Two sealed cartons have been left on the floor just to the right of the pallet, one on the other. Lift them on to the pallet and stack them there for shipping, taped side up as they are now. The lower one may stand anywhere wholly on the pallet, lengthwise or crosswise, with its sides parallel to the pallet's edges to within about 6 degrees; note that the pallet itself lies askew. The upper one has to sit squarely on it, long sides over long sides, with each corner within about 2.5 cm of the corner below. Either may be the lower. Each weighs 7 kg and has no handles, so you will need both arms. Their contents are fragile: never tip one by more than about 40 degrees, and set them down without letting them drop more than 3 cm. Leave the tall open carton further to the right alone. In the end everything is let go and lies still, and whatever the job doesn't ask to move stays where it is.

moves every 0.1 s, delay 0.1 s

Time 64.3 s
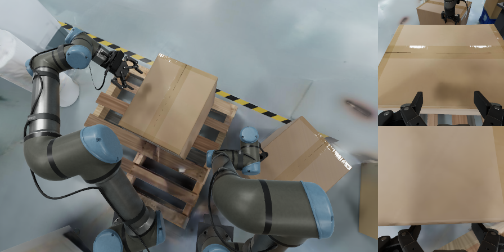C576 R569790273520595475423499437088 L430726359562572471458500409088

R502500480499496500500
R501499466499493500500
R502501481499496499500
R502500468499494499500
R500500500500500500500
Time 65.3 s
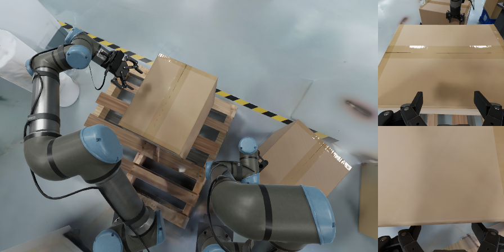C576 R568791265521595476426499432088 L430726359562572471458500409088

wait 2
R504498505
R507497509501499501500
R510496512
R510495512502499501500
R510495513
R510495512502499501500
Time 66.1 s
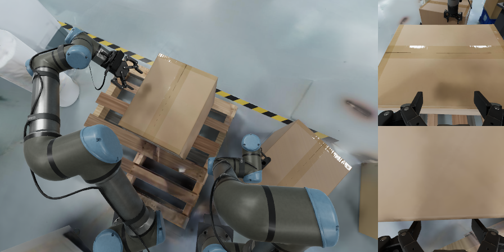C576 R571789269520595478427499431088 L430726359562572471458500409088

R510496512
R511497511502499501500
R511497512
R512497510
R512497510501500501500
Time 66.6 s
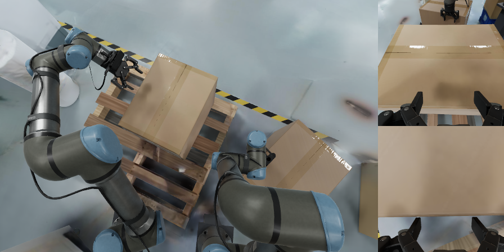C576 R575787275519596481428500431088 L430726359562572471458500409088

R512497510
R512497511501500502500
R512497511
R510498508
R510499507501500501500
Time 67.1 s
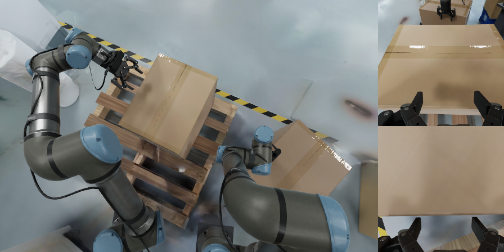C576 R581785280517597482428500431088 L430726359562572471458500409088

R511499508
R513499509
R513499510501500501500
R514499509
R513499510501500501500
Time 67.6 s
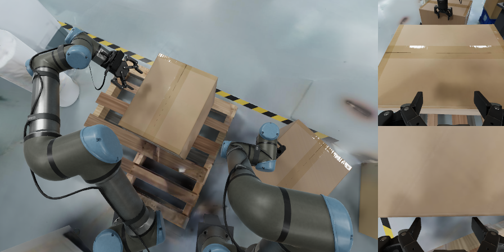C576 R586785285516597484428500431088 L430726359562572471458500409088

R513500509501500501500
R508500505
R510500503
R512500503
R512500503
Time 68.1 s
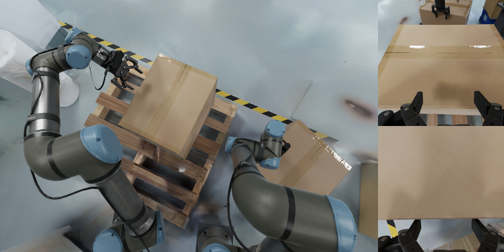C576 R590784288515598485428500431088 L430726359562572471458500409088

R507501499
R504500496499501499500
R505498495500501500500
R505496494
R506492493502500502500
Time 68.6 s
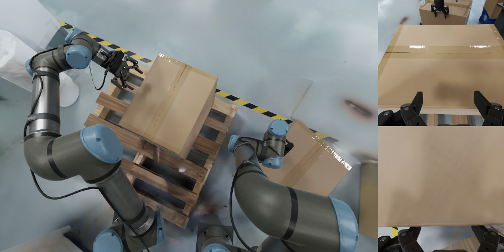C576 R593784288514598485428500431088 L430726359562572471458500409088

R508489491502500502500
R514482485504500504500
R517477481505500505500
R521474477506501505500
R521475477506501505500
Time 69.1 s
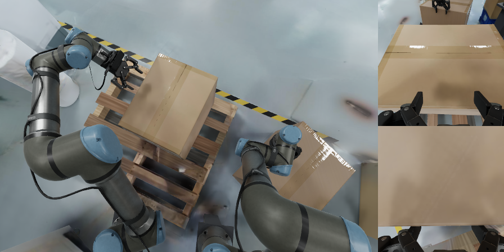C576 R597777284508599491428500430088 L430726359562572471458500409088

R522476476506501505500
R522477476506500505500
R522478475506500505500
R522479475506500506500
R522479475506501506500
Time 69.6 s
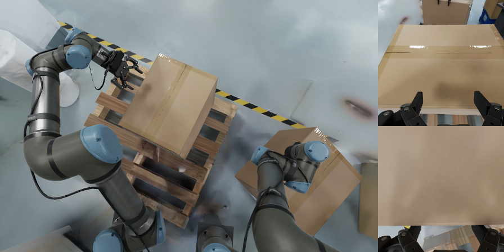C576 R606766274499600501428500430088 L430726359562572471458500409088

R522480475506501506500
R518485479505501504500
R515490483504500503500
R511493487503500502500
R512492487502500502500
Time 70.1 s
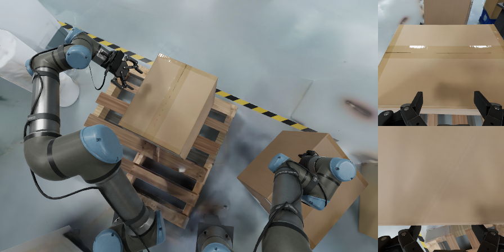C576 R614759266491599510428500431088 L430726359562572471458500409088

R510493489501501502500
R510494489502500502500
R510494488503500502500
R512493487503500502500
R511493487502501502500
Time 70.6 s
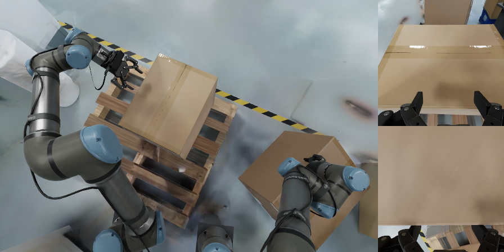C576 R618755262487598514428500430088 L430726359562572471458500409088

R509494489502501502500
R510494488502500502500
R510495488502500502500
R512495487502500502500
R510495489502501502500
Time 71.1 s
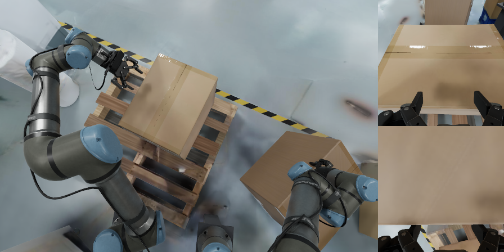C576 R622752257483597518428500430088 L430726359562572471458500409088

R510495489502500502500
R506497493
R507498493501500501500
R506499493501501501500
R508498491501501502500
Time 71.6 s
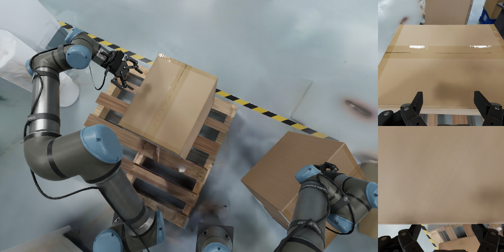C576 R625750254481596520428500431088 L430726359562572471458500409088

R507499492
R506499493501500501500
R505499493
R505499494501500501500
R504499494
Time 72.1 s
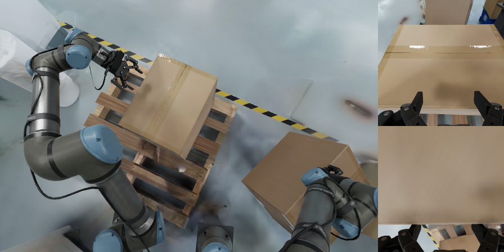C576 R628749252479595522428501431088 L430726359562572471458500409088

R504500495
R504500495501500501500
R504500495
R504500495
R502501497
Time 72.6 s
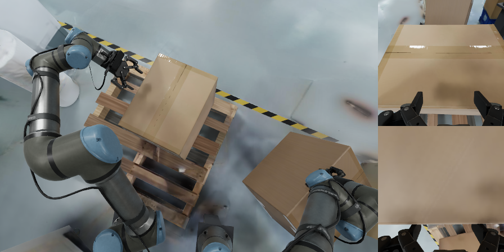C576 R629749250477594524428500431088 L430726359562572471458500409088

R502501497
R503500496
R503500496500500500500
R503500496
R503500496501500501500
R503500496
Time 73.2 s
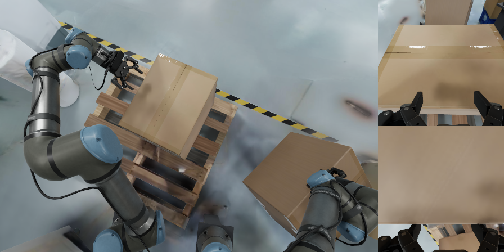C576 R630748249477594524428500430088 L430726359562572471458500409088

R503501496
R502501497
R503501496
R503500496
R503501496
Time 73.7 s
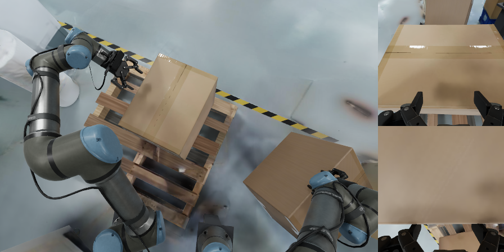C576 R631748249476594525428500430088 L430726359562572471458500409088

R502501497
R501501498
R501501498
R501501498
R501501498
R501501498
R501501498
R501501498
R501501498 L508501500
R501501498 L530503501500502502500
R501501498 L563505501500504505500
R501501498 L596505498501506508500
R501501498 L622506491502507509500
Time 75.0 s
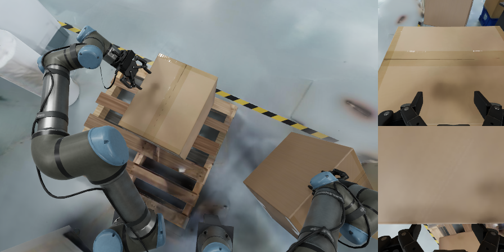C576 R631748248476594525428500430088 L444728360559575469455498411088

R501501498 L642506479503508509500
R501501498 L656505465504508509500
R501501498 L602502472503505506500
R501501498 L604501462504504505500
R501501498 L617501447504505505500
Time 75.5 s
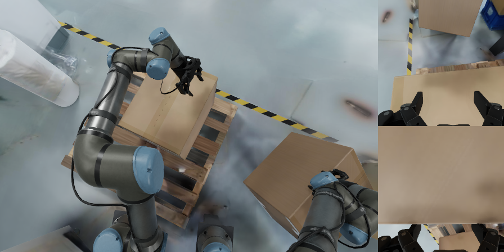C576 R631748248476594525428500430088 L502731351545583466447495416088

R501501498 L604500451504505504500
R501501498 L594498446504504503500
R501501498 L598497434505504502500
R501501498 L586497440504504501500
R501501498 L570496443503503500500
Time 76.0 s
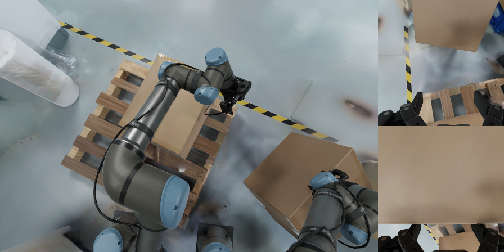C576 R631748248476594525428500430088 L551731325538587469441497419088

R501501498 L564496442503502500500
R501501498 L574495430503503500500
R501501498 L543496456
R501501498 L519497480
R501501498 L504498495
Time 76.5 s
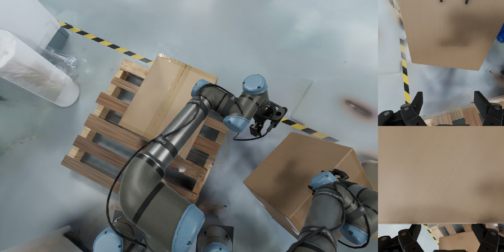C576 R631748248476594525428500430088 L576730302537588470438499421088

R501501498 L501498499
R501501498 L501498499
R501501498 L501497500
R501501498 L501497500
R501501498 L501497500
R501501498 L501498500
R501501498 L501498500
R501501498
R501501498
R501501498 L505508500
R501501498 L516533500499502499500
R501501498 L530571498497504497500
R501501498 L540607492496506496500
